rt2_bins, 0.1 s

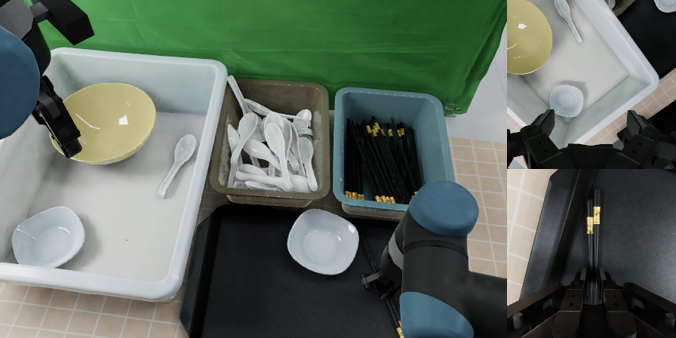R 313 -196 26, 0 0 -100, -37 93 0, 12. L 334 303 351, 0 -2 -100, -64 -77 1, 85. Camera 4 -2 792, 57 8 -82, 14 -99 0

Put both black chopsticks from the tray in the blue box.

0 127 128 134 128 128 128 255 128 128 128 128 128 128 0
